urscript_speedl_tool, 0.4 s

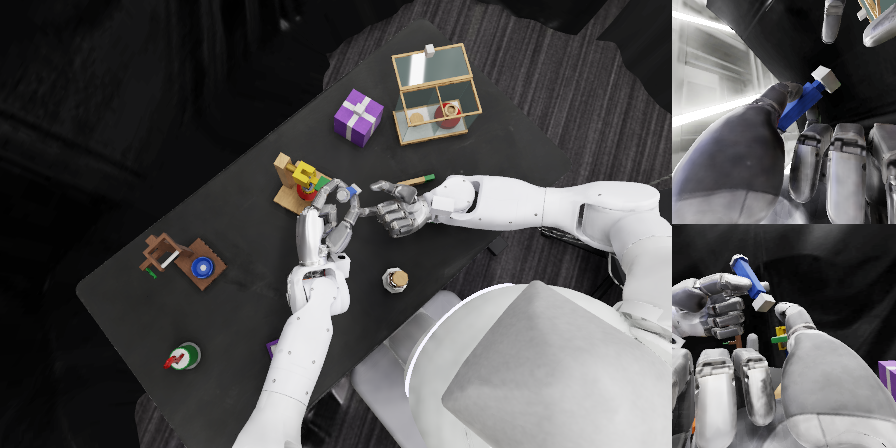R 68 811 215, -66 -75 6, 60 -47 65, 42, tips -48 -71 200, -47 -123 200, -22 -77 98, -3 -78 93, 16 -85 82. L 28 751 210, 68 3 73, -73 2 68, 15, tips -45 80 194, -46 103 193, -28 75 100, -8 77 94, 9 86 86. Camera 996, 0 98 19, 100 0 0

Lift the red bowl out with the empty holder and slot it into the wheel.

speedl(in_tool([-0.005, 0.003, 0.050, 0.00, 0.00, -0.04]), a=5) # right
rq_move(144) # right
set_thumb([0.000, 0.000, 0.000]) # right
set_index([0.000, 0.000, 0.000]) # right
set_middle([0.000, 0.000, 0.000]) # right
set_ring([0.000, 0.000, 0.000]) # right
set_little([0.000, 0.000, 0.000]) # right
speedl(in_tool([0.002, 0.001, -0.001, 0.00, 0.00, 0.00]), a=5) # left
rq_move(255) # left
set_thumb([0.000, 0.000, 0.000]) # left
set_index([0.000, 0.000, 0.000]) # left
set_middle([0.000, 0.000, 0.000]) # left
set_ring([0.000, 0.000, 0.000]) # left
set_little([0.000, 0.000, 0.000]) # left
